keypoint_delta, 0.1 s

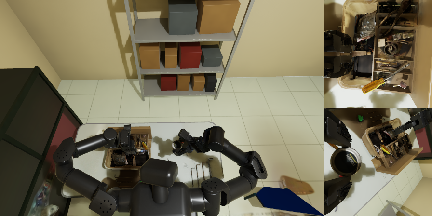R 71 1118 469, -56 77 32, 50 0 87, 68. L -244 1210 452, 1 100 0, 100 0 9, 8. Camera 1392, -2 82 57, 100 2 0

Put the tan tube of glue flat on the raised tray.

R500500500506500510494500491 L500511496520499503481499499
